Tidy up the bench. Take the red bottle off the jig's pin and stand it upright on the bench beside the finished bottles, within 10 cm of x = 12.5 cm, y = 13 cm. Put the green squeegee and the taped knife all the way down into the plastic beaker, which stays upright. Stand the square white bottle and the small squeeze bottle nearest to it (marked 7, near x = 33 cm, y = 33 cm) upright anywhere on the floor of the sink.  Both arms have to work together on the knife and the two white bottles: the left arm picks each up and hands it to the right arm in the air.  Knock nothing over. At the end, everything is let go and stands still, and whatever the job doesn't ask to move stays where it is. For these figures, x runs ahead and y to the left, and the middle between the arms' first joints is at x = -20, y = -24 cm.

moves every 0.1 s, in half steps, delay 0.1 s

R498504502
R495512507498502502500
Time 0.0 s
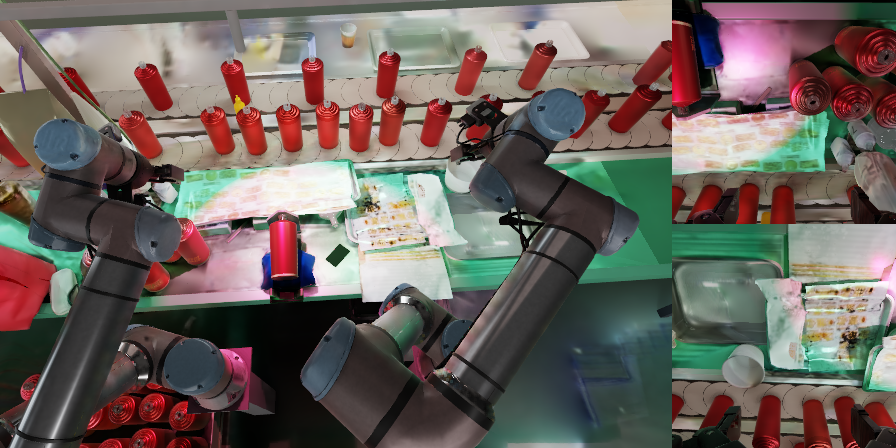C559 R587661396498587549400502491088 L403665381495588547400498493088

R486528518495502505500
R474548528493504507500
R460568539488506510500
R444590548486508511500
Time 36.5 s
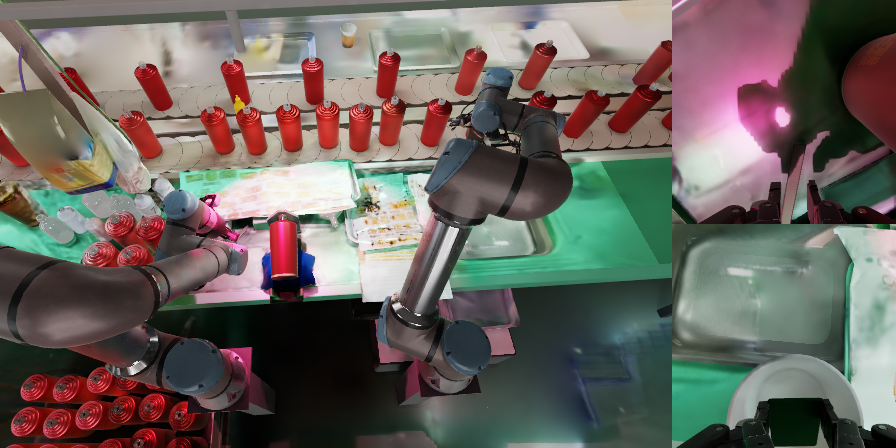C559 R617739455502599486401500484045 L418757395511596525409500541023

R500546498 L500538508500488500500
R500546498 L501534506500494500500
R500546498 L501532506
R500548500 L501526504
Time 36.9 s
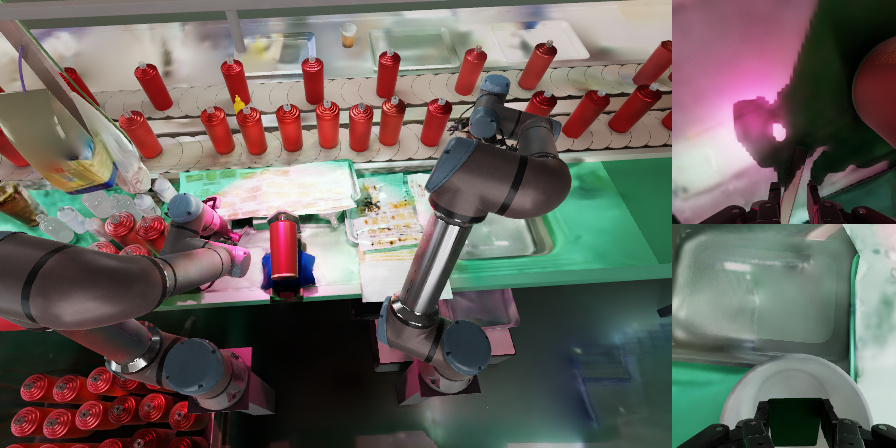C559 R617743454502599486401500484045 L418760396510596526407500537023

R500548500 L502522502
R500542500 L502516500
R500538500 L502512500
R500530498 L502508500
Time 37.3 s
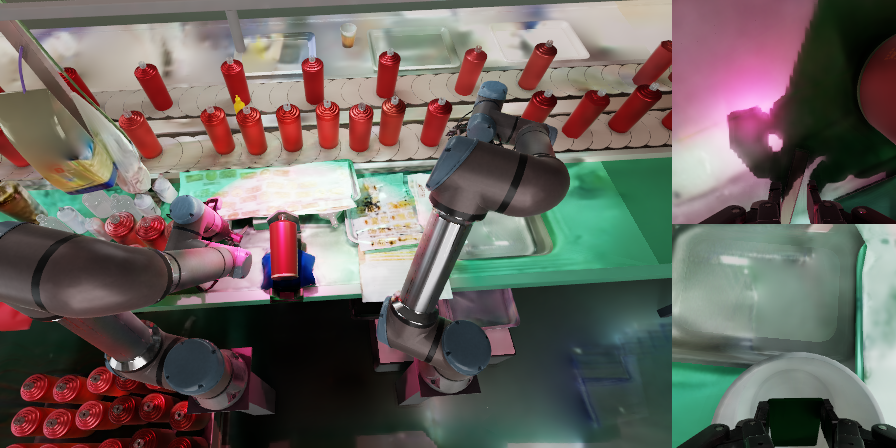C559 R617749454502599486401500484045 L419763396510596526407500537023

R500524498 L502506500
R500516498500500500514 L500506498500500500477
R500512498500500500508 L500504498500500500477
R500508500500500500508 L500504498500500500477
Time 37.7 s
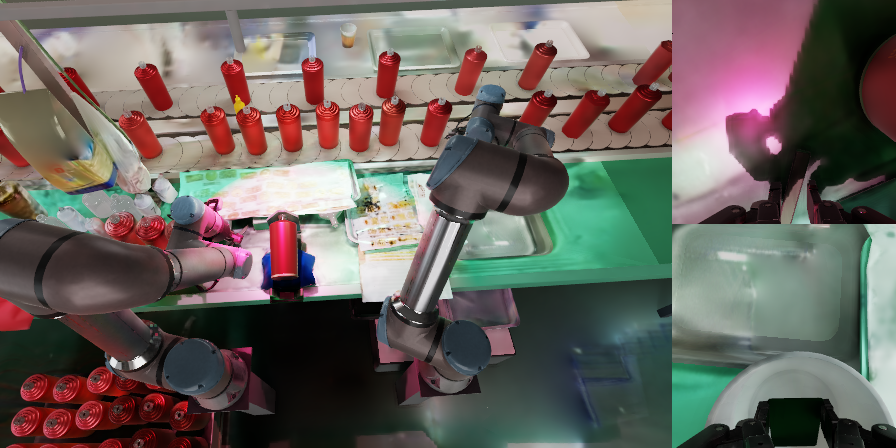C559 R617751454502599486401500484045 L419763397510596526407500537023

R500506500500500500508
R496494497500500500508 L500502500500500500486
R491484494 L500500500500500500489
R487474493 L499490494496496509489
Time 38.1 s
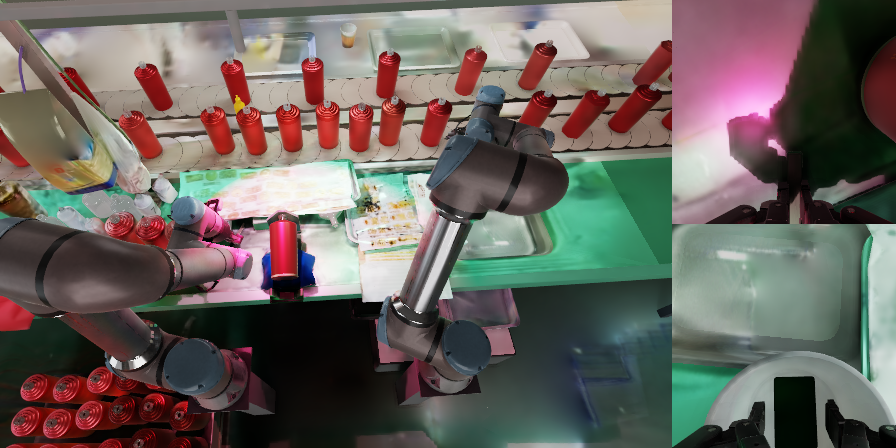C559 R617752454502599486401500484052 L419764397510596526407500537011

R485464493500500502500 L500480488491492516489
R487468495 L501480486491492516490
R487466495501500504500 L500472488493492517490
R489462496 L501470486493492517490
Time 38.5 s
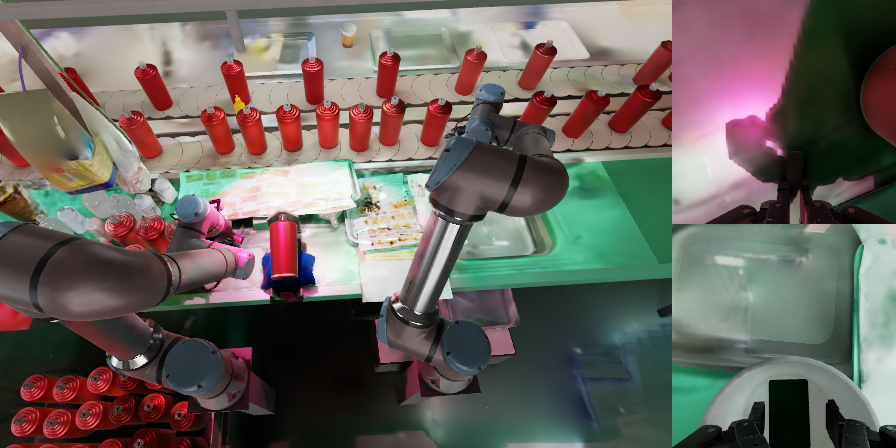C559 R616749453501599486401499484053 L419763395505597523406496535011

R489458496501502504500 L501466484495492517490
R489454496 L502462482495490517490
R491452496501502506500 L502460480497490516490
R492452498501502506500 L502458478497492514490
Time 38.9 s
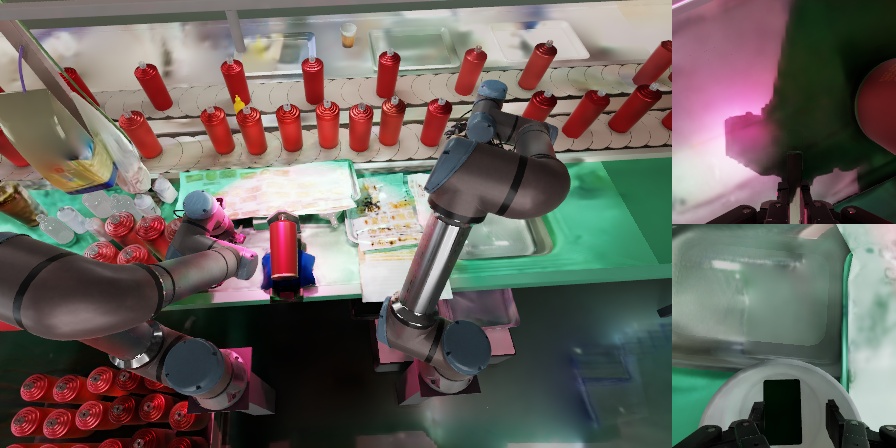C559 R614745452499599486401497484053 L419759393497598520406491532011

R494452499498504508487 L502460478500492512490
R496450497498504508487 L502460478502494509490
R495450495496506509487 L502460478503494507490
R493452493496508509490 L503462476505496503490
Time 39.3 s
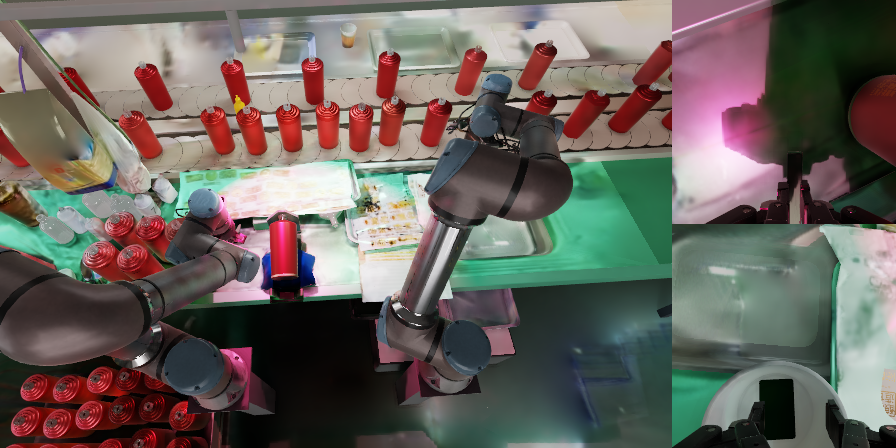C559 R613740452496599485401494486048 L419755390492598520405486529011

R495462495496506507500 L501464476506498501490
R496472497497504505500 L500466478509498498490
R498482500 L500470482509498498490
R500488500 L499474484509500496490
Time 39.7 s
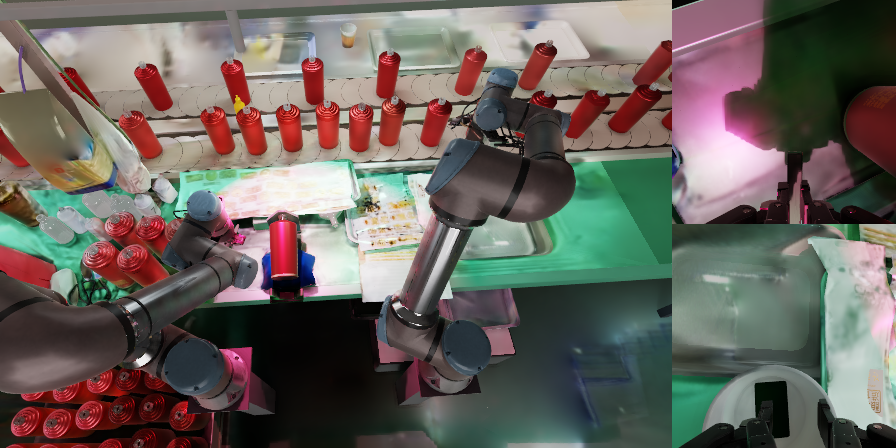C559 R613736451492598483401490488040 L419751387491597522405485527011

R500492500 L501476486509500494490
R500494500 L501478486509500494490
R500494500 L500480488507500493490
R500496500 L502480490507502493490
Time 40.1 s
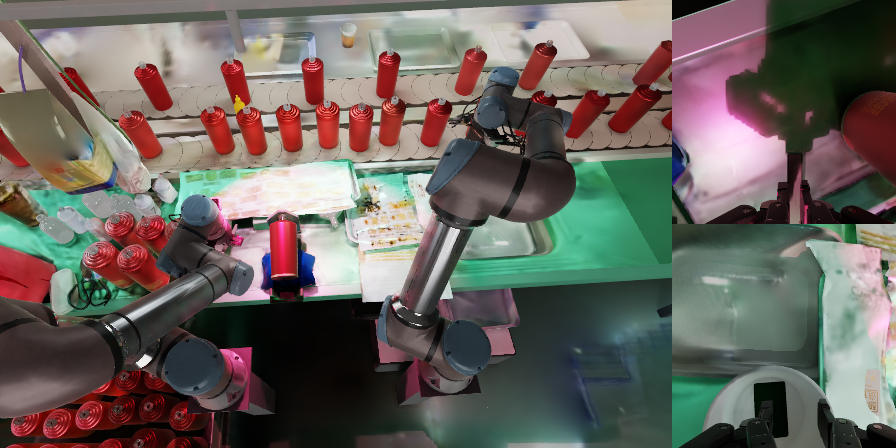C559 R613735451492598483401490488040 L419748385493596526405486526011

L500482492507502493490
L500484492507502493490
L499484494507502493490
L499486494507502493490
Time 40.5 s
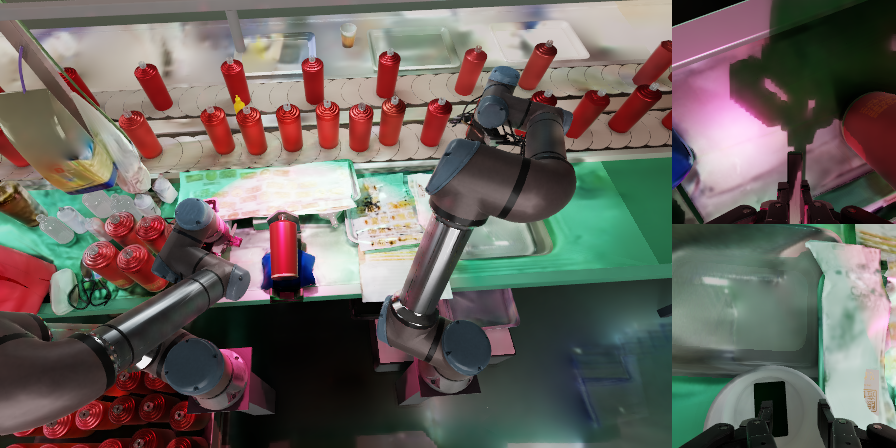C559 R613735451492598483401490488040 L419746384495596528405487527011

L499486494507500493490
L499488494507500493490
L499490496507500495490
L499490496507500495490
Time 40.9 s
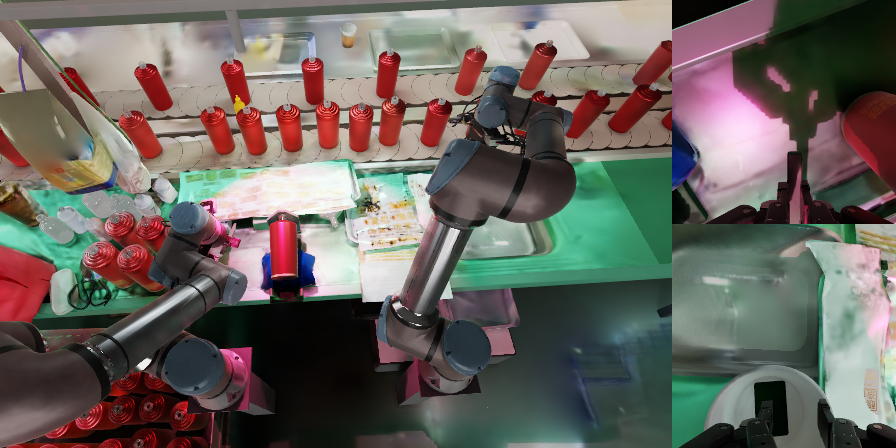C559 R613735451492598483401490488040 L419745384498595531404489527011

L499490496505502495490
L498490498505502493490
L498490498505502493490
L498490498505502493490
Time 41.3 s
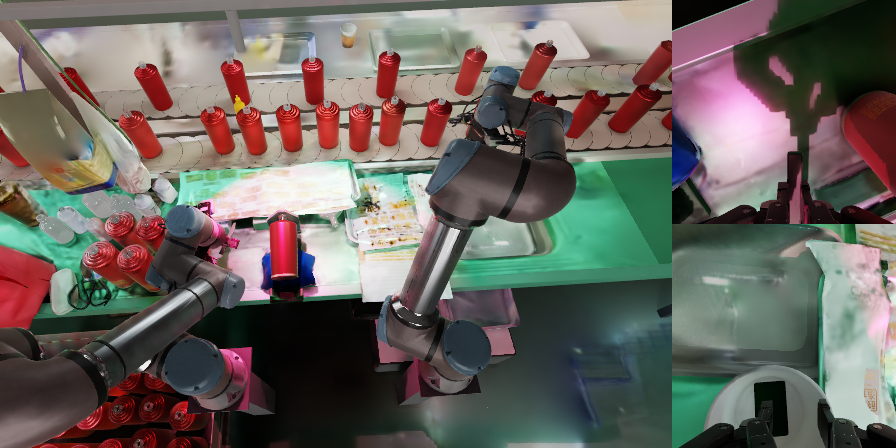C559 R613735451492598483401490488040 L419744383500594534404490527011

L498490498507502493490
L499490496507502493490
L499490496507502493490
L499490496507502493490
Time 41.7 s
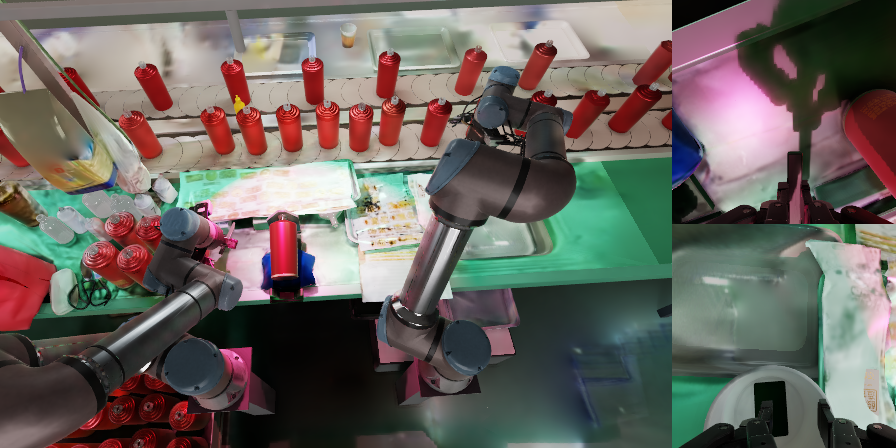C559 R613735451492598483401490488040 L419743383503593536404492528011

L498492498505500495490
L500494498
L500496500
hold
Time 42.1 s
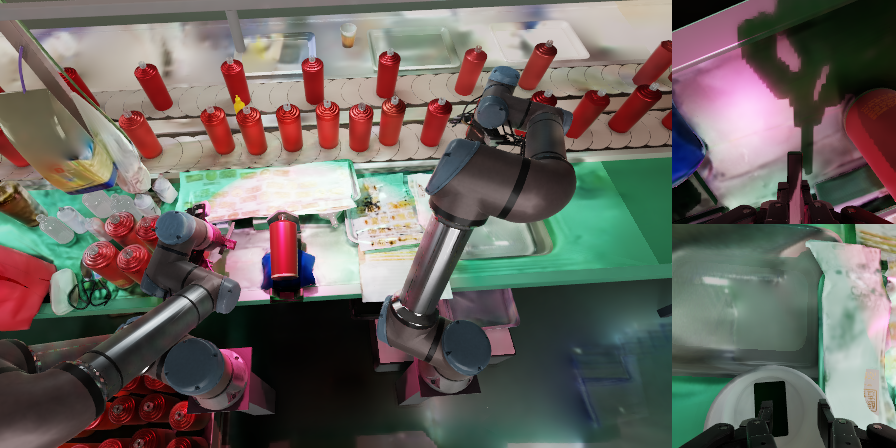C559 R613735451492598483401490488040 L419742382505592538404493528011

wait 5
L510494510502502500490
L542476537510506502490
L592452573520512502490
L658420611533518498490
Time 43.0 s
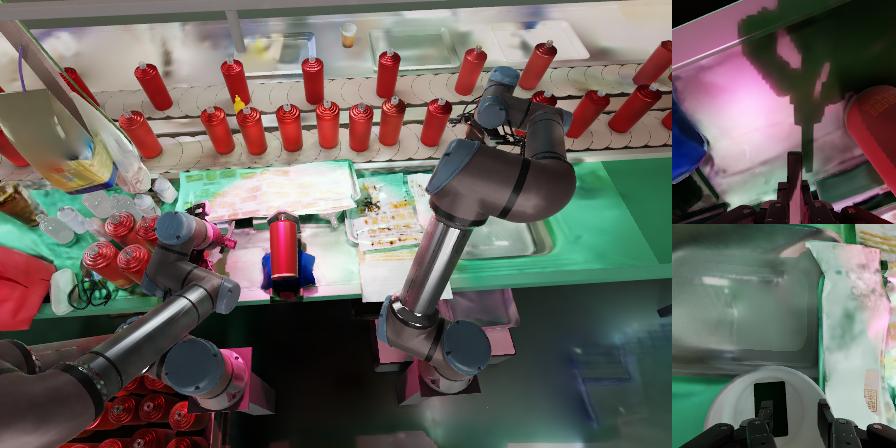C559 R613735451492598483401490488040 L422740385505592540404493529011

L729390633544522494490
L699406609536520493490
L751388603541522488490
L692416569531516488490
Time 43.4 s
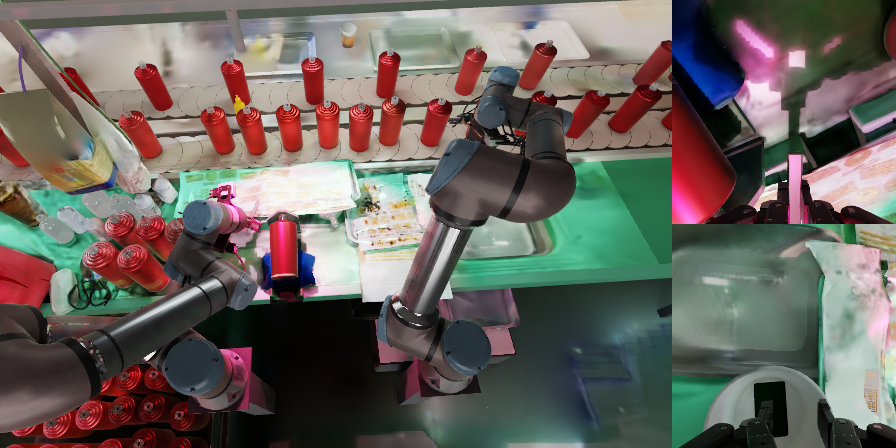C559 R613735451492598483401490488040 L442730398510585552407490534011

L746394557536520481490
L691420536527514485490
L744398522533518478490
L689422511524514482490
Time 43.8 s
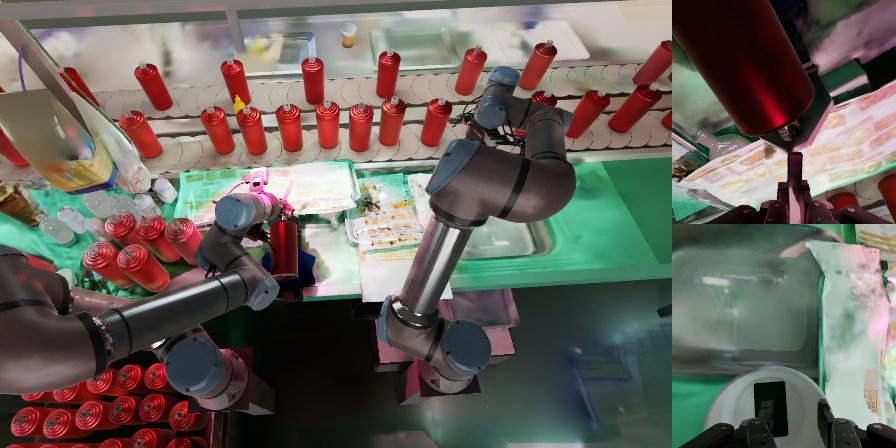C559 R613735451492598483401490488040 L467719405519576562409490540011

L732406493527516475490
L748400474526518471490
L701420473521514476490
L691422460519514475490
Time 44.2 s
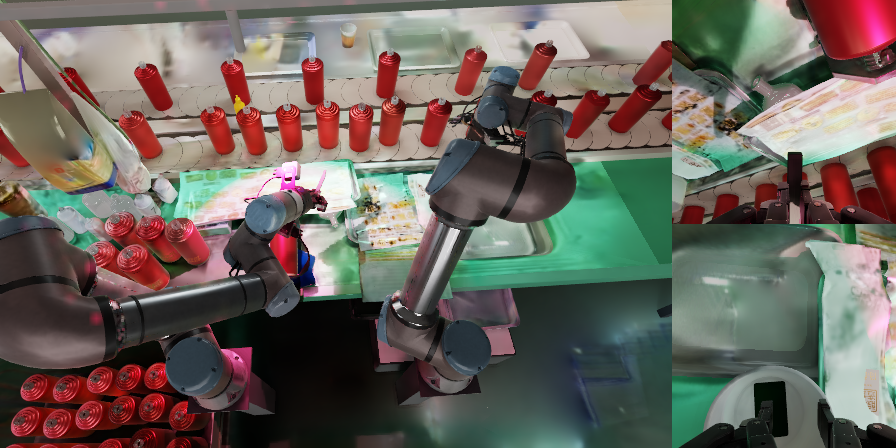C559 R613735451492598483401490488040 L498707405532565569411495546011

L648440462514510478490
L603458472509508485490
L567474481506506491490
L537486489503504495490
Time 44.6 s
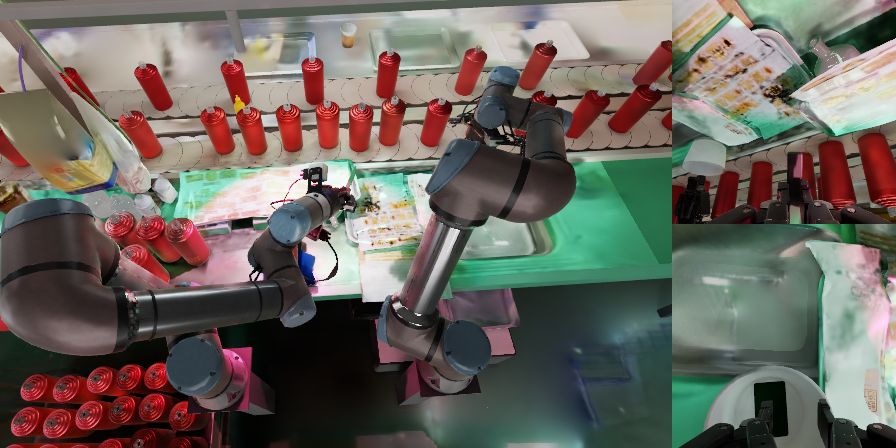C559 R613735451492598483401490488040 L512701402539559571413499549011

L520492494
L511496496
L507498497
L504498499
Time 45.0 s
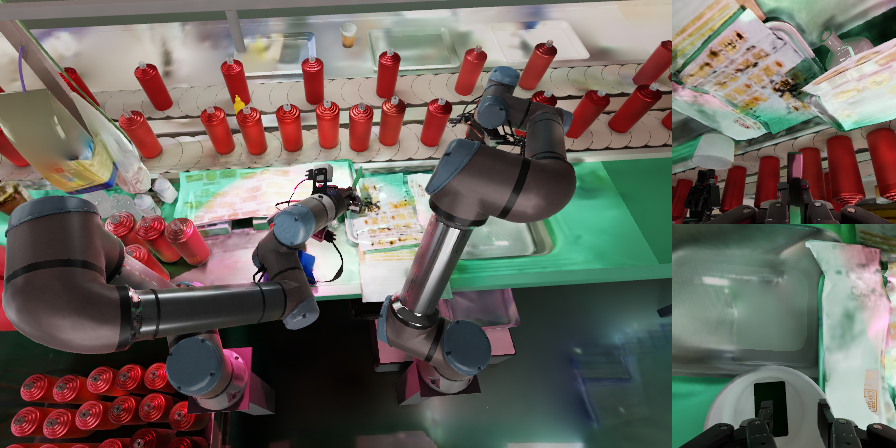C559 R613735451492598483401490488040 L516699400541557571413500550011

hold
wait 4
R492496500
R471486500500506502500
R439470498498510502500
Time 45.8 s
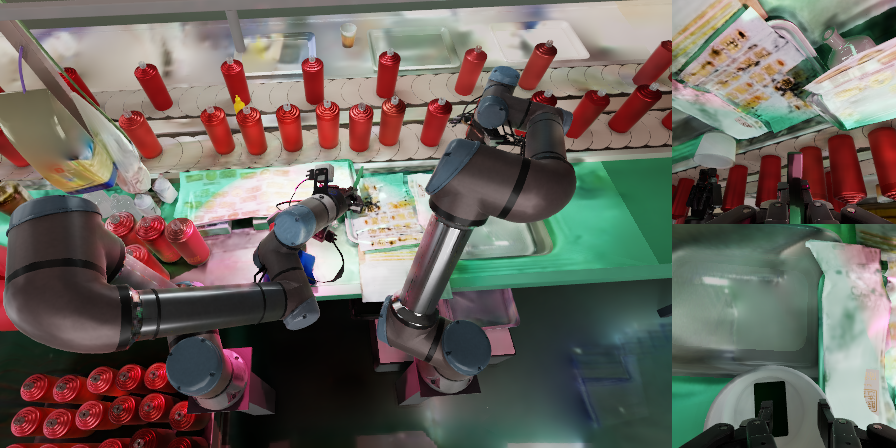C559 R613735451492598483401490488040 L516699400541557571413500550011

R399450494495518503500
R358430486493524503500
R321412475489530504500
R290396460487536504500
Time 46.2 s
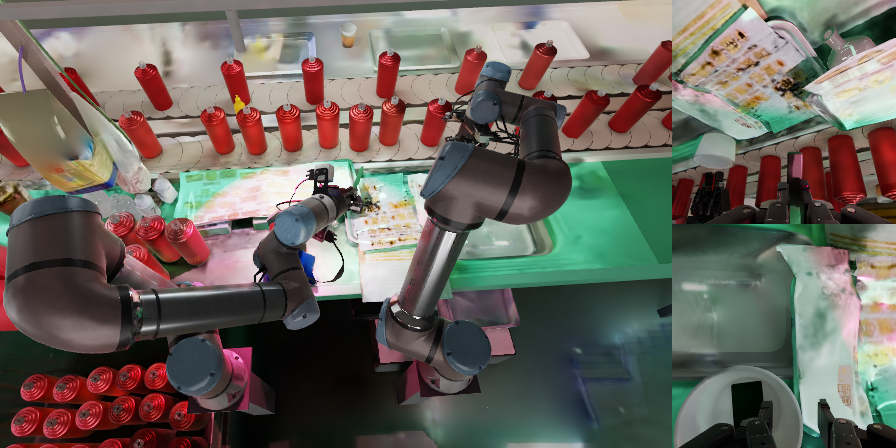C559 R600729450489598482401488496040 L516699400541557571413500550011

R267382444483540503500
R316406451485532501500
R307400435484534501500
R300394420482536498500
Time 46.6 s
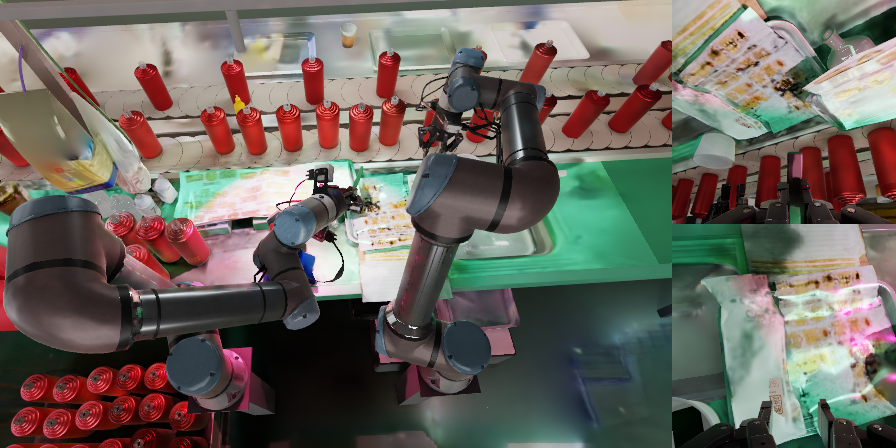C559 R575717445485596477401488512040 L516699400541557571413500550011

R284382398478540498500
R327404415482532497500
R328400401480534496500
R332400389481534494500
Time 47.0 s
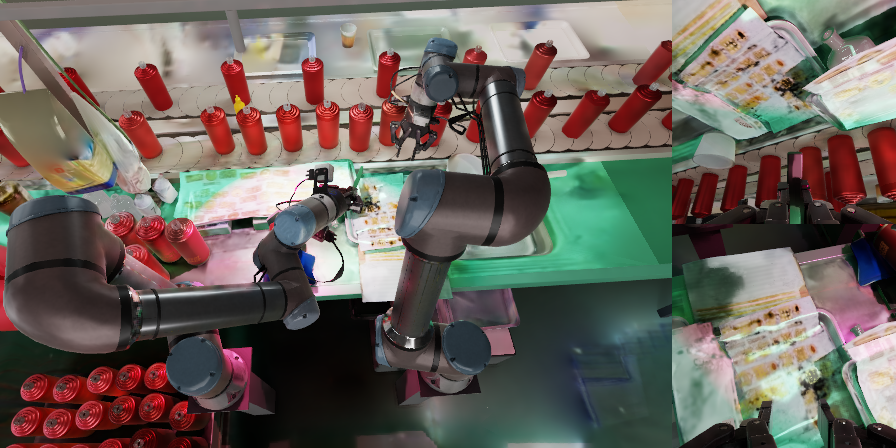C559 R551704435482594472404490527040 L516699400541557571413500550011

R331398377479534494500
R338398372477534491500
R357406376479530492500
R385422392481526492500
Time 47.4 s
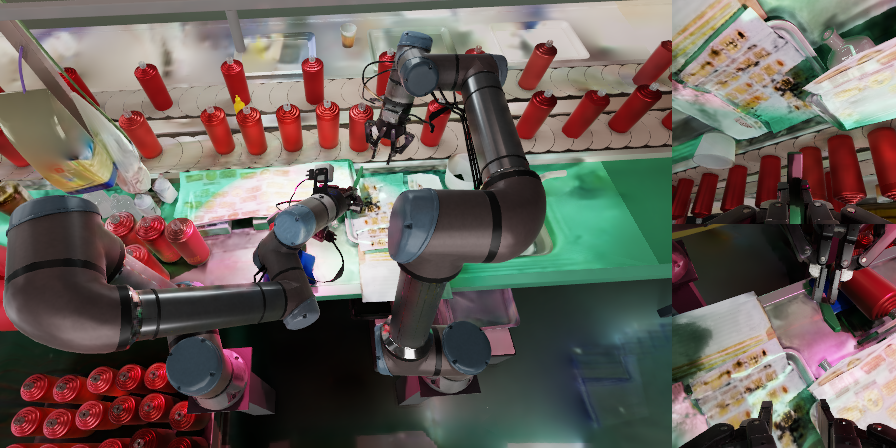C559 R532693421481592466409496541040 L516699400541557571413500550011

R417442416487520495500
R446462444491512496500
R470476468495508497500
R483486482
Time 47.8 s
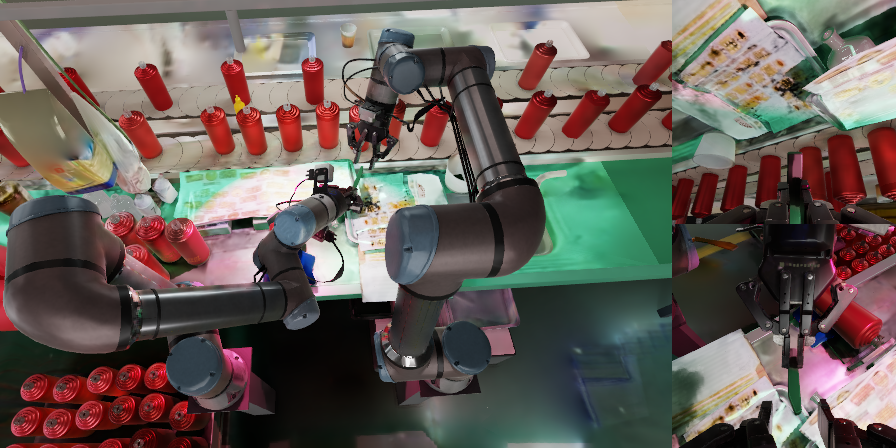C559 R523687412480591463412500548040 L516699400541557571413500550011

R492492490
R495494495
R499496496
R498496498
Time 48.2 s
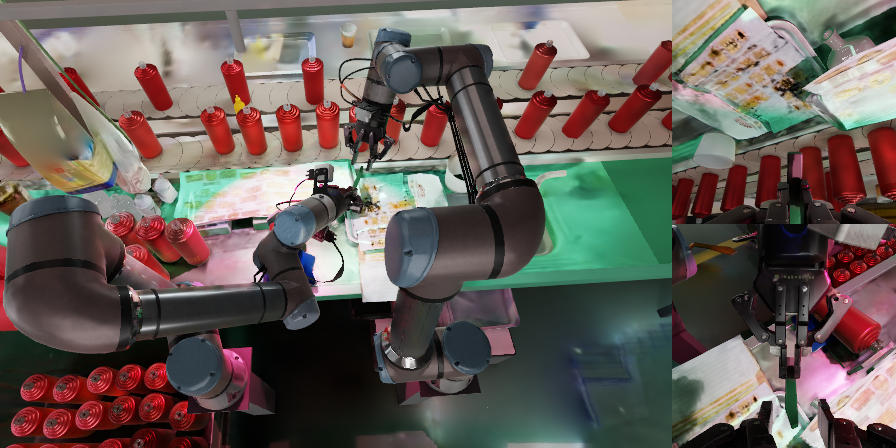C559 R521686410480590462413501549040 L516699400541557571413500550011

hold
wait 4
R500510498
R499518494
R498526491
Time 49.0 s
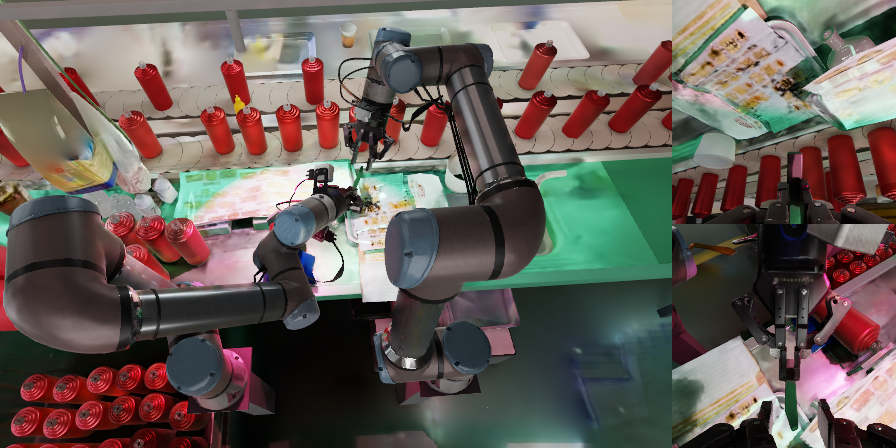C559 R521685410480591462413501549040 L516699400541557571413500550011

R496532487502500502500
R496534487
R494536487
R494536487
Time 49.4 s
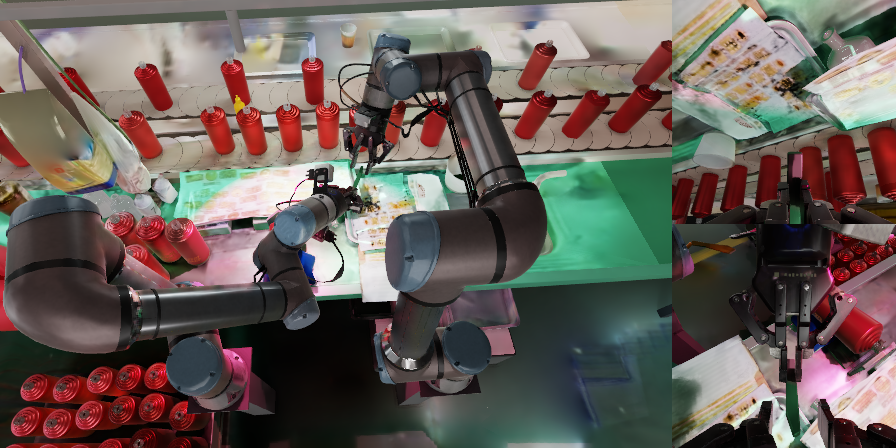C559 R521689409480591463413500549040 L516699400541557571413500550011

R494536487
R496528489
R496526489
R496522491
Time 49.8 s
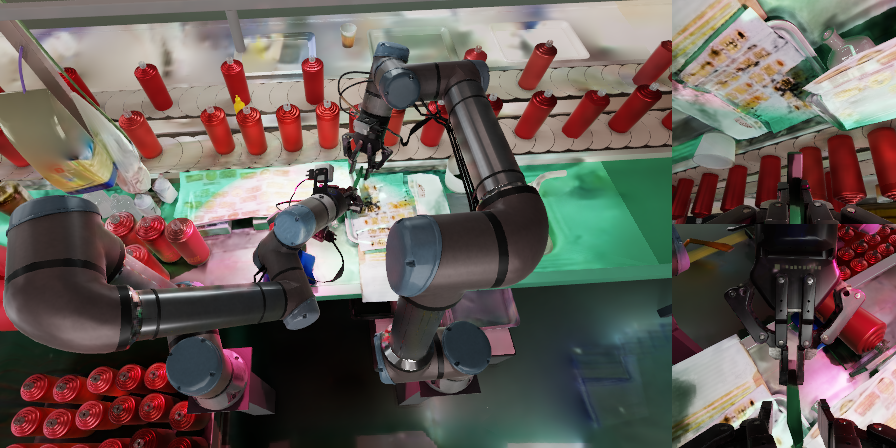C559 R520692408479591463413500549040 L516699400541557571413500550011

R496520491
R497518493
R497514493498500500460
R499510496498500500460
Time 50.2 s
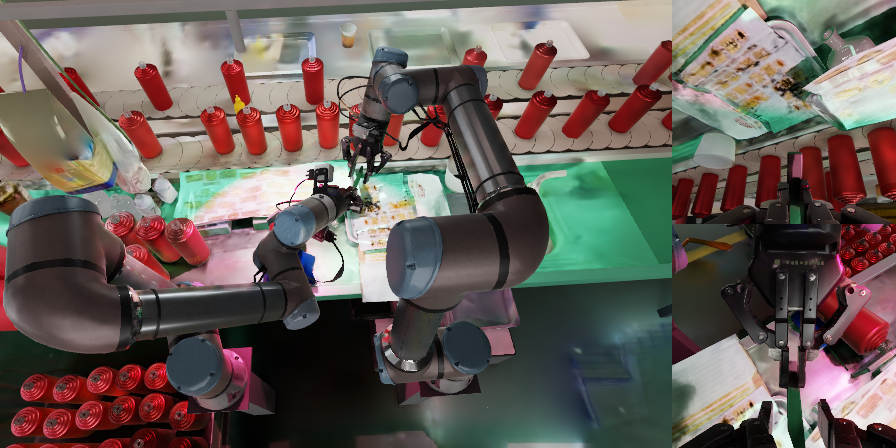C559 R520695407479591463413500549040 L516699400541557571413500550011

R499508496500500500460
R498506498
R498504498500502500472
R498502500500502500487
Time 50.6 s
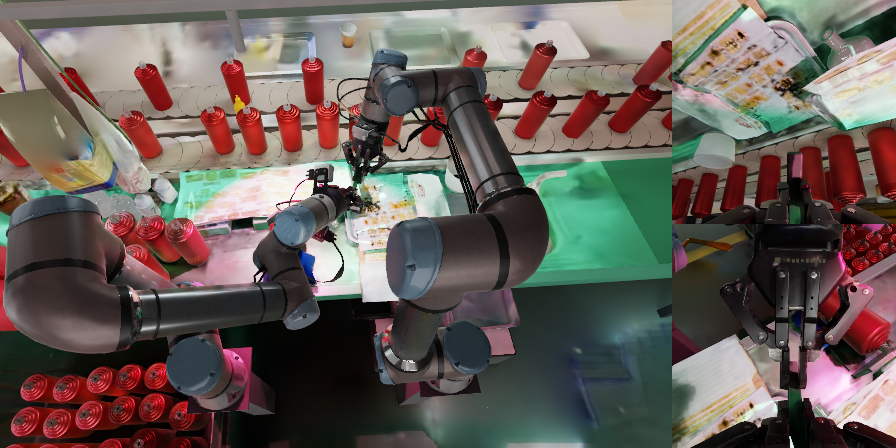C559 R520695406479591463413500549013 L516699400541557571413500550011

R498502498500500500487 L500500500500500500540
R500502500498500500487 L500500500500500500540
L500498500500500500540
R500500500 L500498500500500500540
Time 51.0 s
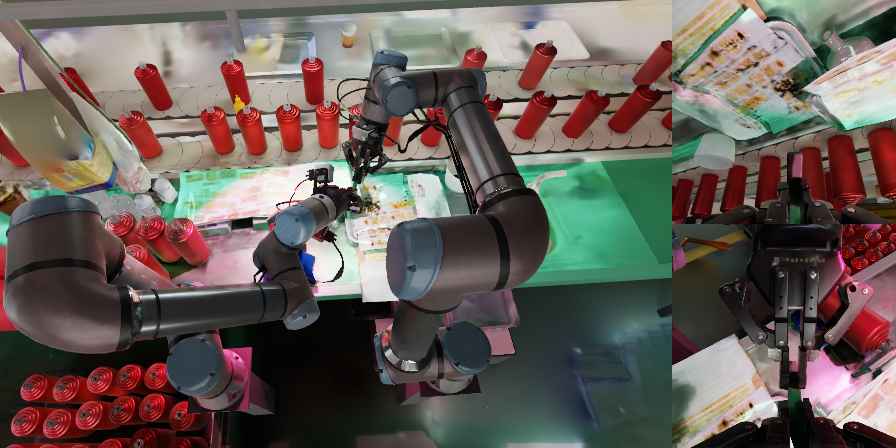C559 R519695406479591463413500550013 L516699400541558571413500550013

L499496496500500500540
L497494493500500500540
L496492491500500500529
L494492491500498500527
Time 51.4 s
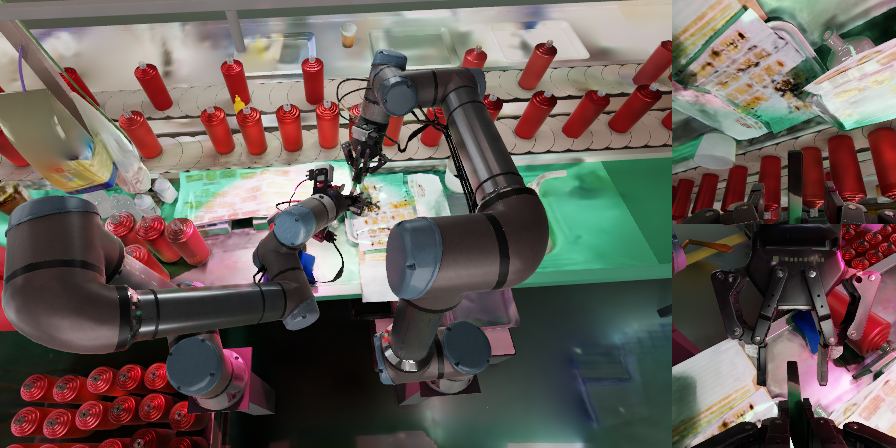C559 R519696406479590463413501549013 L516699400541557571413500550053

L492492490500498500525
L492494490500498500514
R502498502 L492494490
L494494491
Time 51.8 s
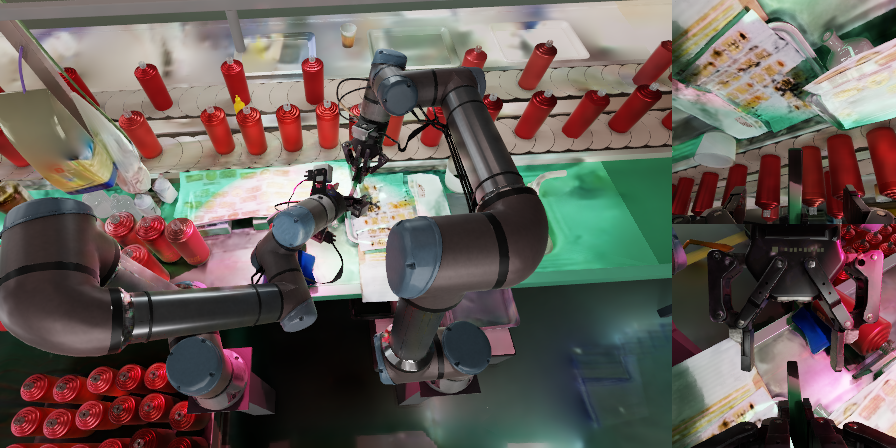C559 R519695406479590463413501549013 L515698399541557571413500550078

L494494491
R502498502 L493496493
L495496493
R504498503 L495498495
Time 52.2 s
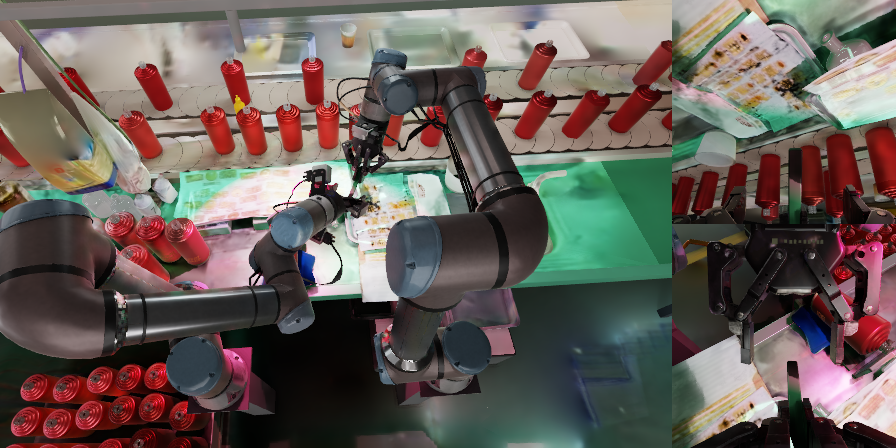C559 R520695407479590463413501549013 L515697398541557571413500549078

R503498505 L495498495
R503498505 L495498495
R503498505 L495498493
R503498505 L495496493
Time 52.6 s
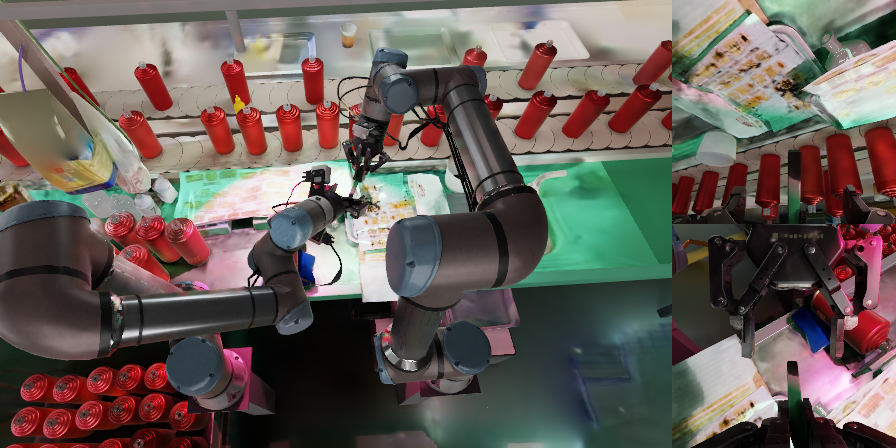C559 R520695407479590463413501549013 L514696397541557571413500549078

R501498504 L495496493
R501498504 L495496495
R501498504 L495496495
R501498504 L495498495
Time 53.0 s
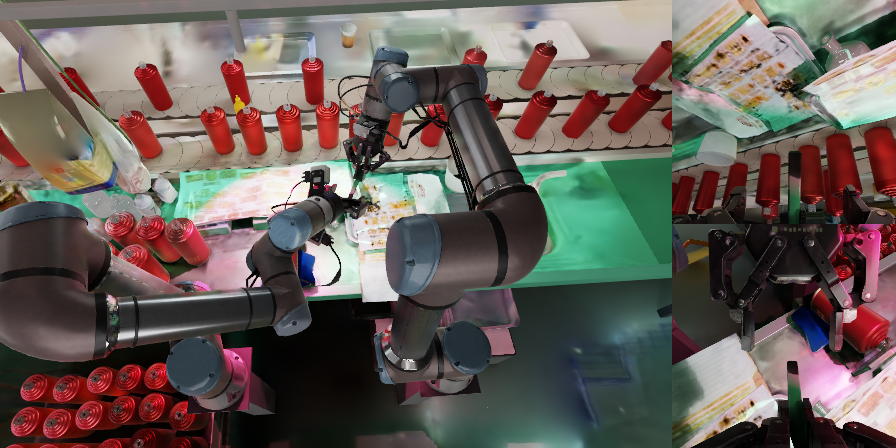C559 R520695408479590463413501549013 L514696396541557571413500549078

L495500495
L496500497
hold
hold
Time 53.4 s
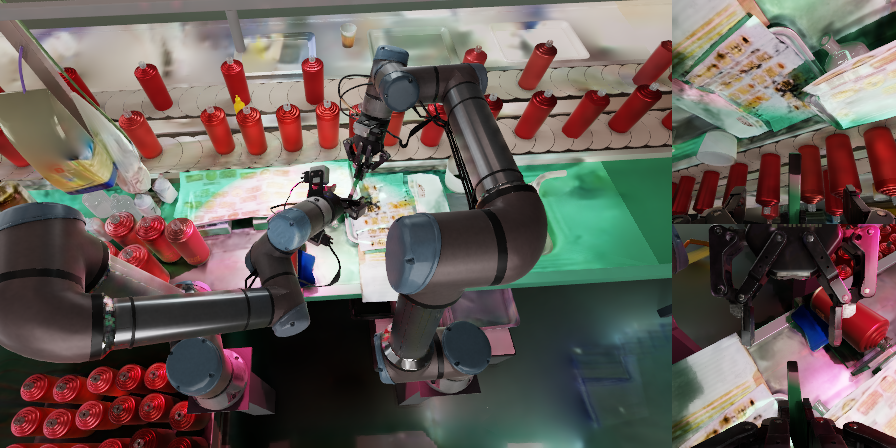C559 R520694408479590463413501549013 L514695396541557571413500549078

hold
R507504507502498500490
R525512527506494501490
R553526560512486502490
R589542595518478503490
R627558631524470505490
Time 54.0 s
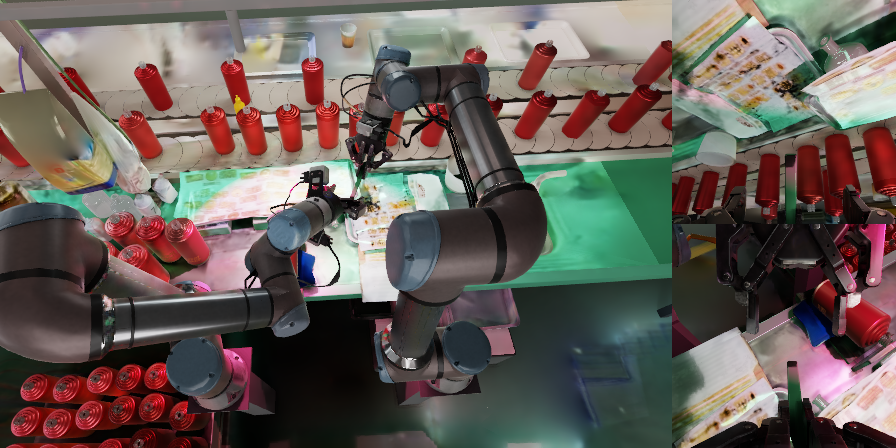C559 R524696412480591465411499546013 L513696396540557571413500549078

R667572657528462503490
R706584675530454502490
R670568638524462501490
R694574640523458498490
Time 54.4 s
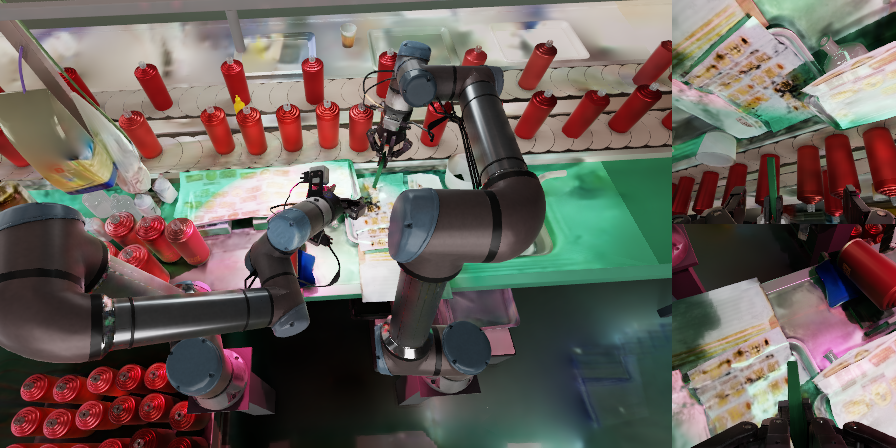C559 R541704429483594471406493533013 L513696396540557571413500549078

R720582637524456494490
R679566607517464495490
R707574608518460493490
R725578602518458491490
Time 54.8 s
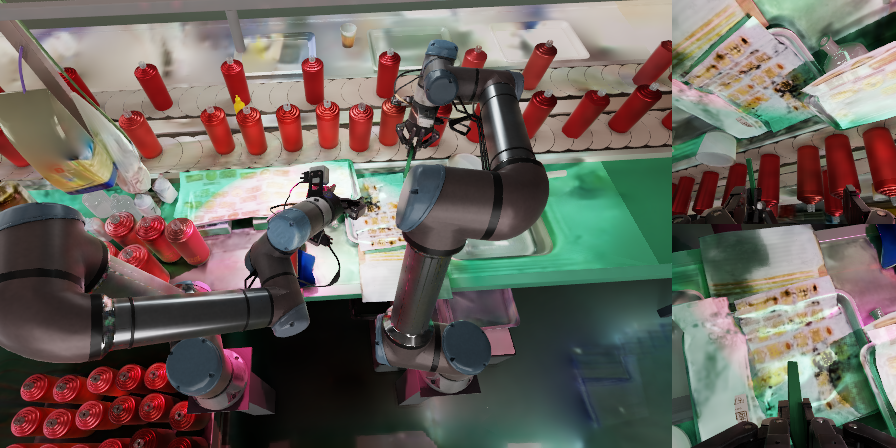C559 R564713445489597478402492516013 L513696396540557571413500549078

R682562579514466493490
R699566574512464490490
R701566564510466490490
R703566556508466489490
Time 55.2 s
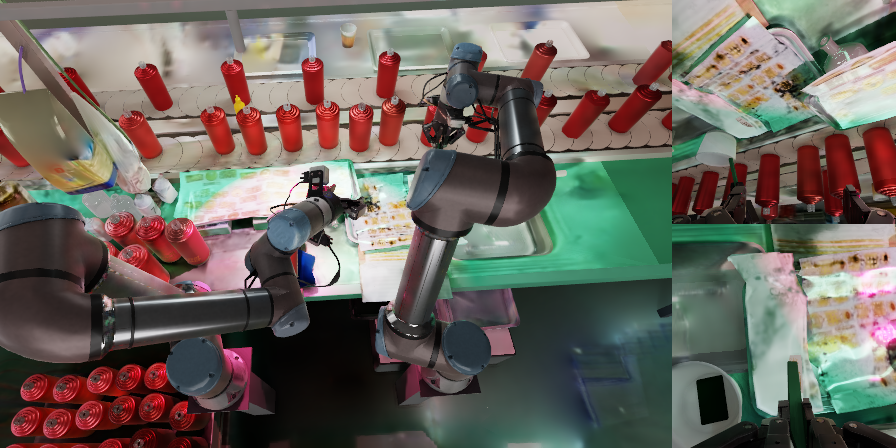C559 R591722456496598483400495498013 L513696396540557571413500549078

R686560547508468491490
R646546533505476493490
R598530519503484495490
R559518512503490496490
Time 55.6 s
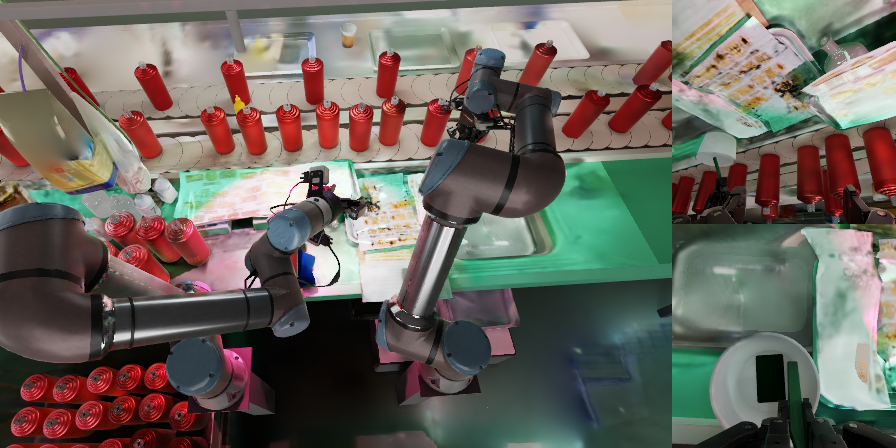C559 R610728461501599485401499487013 L513696396540557571413500549078

R529510506
R514504503
R506502501
hold
